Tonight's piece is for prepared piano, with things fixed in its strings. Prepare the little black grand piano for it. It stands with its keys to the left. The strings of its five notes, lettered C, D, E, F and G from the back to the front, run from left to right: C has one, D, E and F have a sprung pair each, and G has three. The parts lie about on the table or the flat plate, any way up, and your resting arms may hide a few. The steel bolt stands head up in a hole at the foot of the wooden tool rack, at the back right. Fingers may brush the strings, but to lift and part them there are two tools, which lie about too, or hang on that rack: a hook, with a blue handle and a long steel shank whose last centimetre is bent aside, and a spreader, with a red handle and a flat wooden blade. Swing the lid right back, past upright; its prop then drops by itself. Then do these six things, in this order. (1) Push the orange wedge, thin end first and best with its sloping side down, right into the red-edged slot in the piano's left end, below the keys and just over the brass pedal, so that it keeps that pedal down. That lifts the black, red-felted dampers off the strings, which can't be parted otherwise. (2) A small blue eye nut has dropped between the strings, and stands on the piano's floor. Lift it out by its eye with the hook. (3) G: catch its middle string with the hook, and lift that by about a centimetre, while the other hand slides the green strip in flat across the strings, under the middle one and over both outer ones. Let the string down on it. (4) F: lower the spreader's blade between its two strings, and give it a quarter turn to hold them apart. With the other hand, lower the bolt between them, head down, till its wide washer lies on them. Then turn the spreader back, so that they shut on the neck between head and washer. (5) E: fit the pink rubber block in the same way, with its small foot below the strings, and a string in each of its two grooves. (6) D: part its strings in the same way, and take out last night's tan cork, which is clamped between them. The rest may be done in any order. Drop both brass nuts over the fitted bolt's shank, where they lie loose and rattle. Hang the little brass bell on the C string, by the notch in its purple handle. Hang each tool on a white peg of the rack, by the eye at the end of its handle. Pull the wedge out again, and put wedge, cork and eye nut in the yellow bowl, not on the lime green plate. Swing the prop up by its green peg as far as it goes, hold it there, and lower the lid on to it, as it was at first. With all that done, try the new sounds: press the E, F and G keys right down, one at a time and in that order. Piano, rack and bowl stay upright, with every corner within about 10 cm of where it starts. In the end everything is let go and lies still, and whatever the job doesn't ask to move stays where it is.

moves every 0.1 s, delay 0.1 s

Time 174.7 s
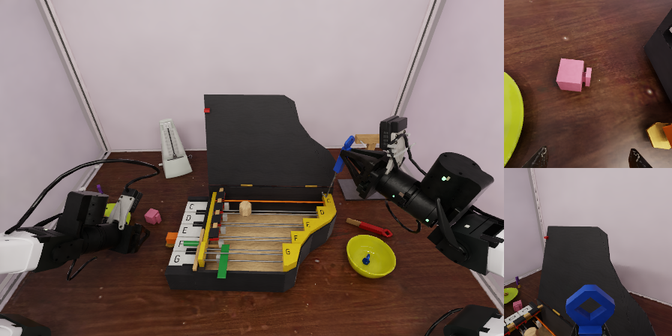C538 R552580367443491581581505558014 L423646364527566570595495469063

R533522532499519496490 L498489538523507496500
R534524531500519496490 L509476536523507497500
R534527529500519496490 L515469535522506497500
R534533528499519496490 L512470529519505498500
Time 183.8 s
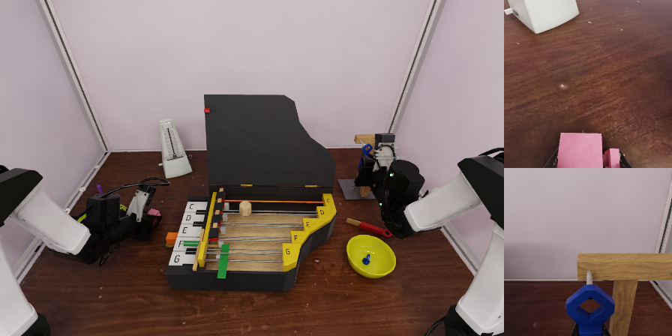C538 R582612408497498600600499503014 L428652384533551579592500461038

R500504516 L500471498498500500463
R501506517 L499458496497499500463
R502506517 L498464489490498501490
R502507516 L496481480481496503490
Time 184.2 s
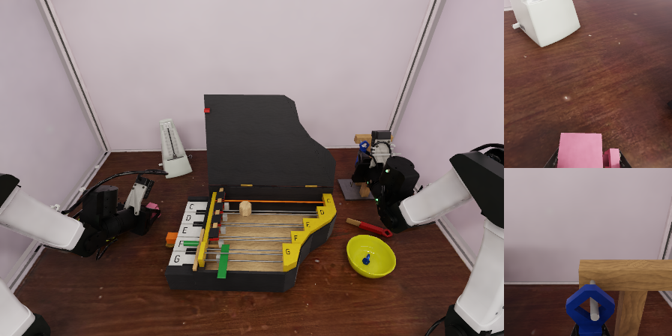C538 R582613413497497600600499503014 L428640385533549581592501462038

R502507510 L494507469471495505490
R503507506 L492522462464494506490
R503505501 L490524458463493507490
R503502501 L489519458464492506490
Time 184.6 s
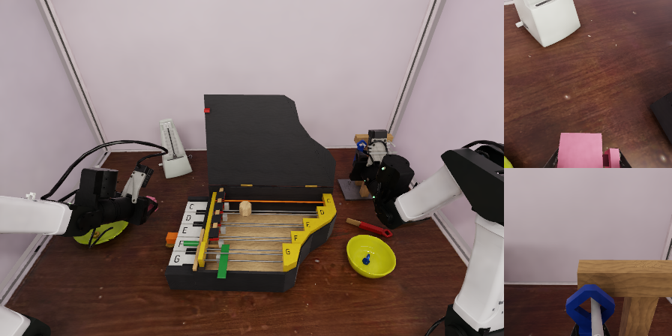C538 R582614415497498600600499503014 L428639380528567569594496465038

R502501500 L489514457466492506490
R502501500 L488511456467492506490
R502501500 L488510456467492507490
R502501500 L488509455466492507490
